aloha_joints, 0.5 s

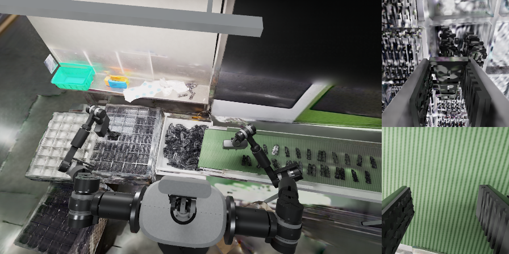R joints -53 69 54 -107 33 116 36, 482 -264 322, 19 -5 -98, 10 -99 6, 46. L joints -113 -54 109 -95 -45 105 -111, 514 603 290, -2 -5 -100, 100 3 -2, 22. Camera -97 -20 1582, 49 3 -87, 11 -99 2
[-1.971, -0.938, 1.900, -1.651, -0.780, 1.831, -1.943, 0.27, -0.917, 1.204, 0.946, -1.867, 0.575, 2.025, 0.633, 0.58]

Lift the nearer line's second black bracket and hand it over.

[-1.971, -0.938, 1.900, -1.651, -0.780, 1.831, -1.943, 0.00, -0.922, 0.948, 0.711, -2.041, 0.674, 1.970, 1.034, 0.57]
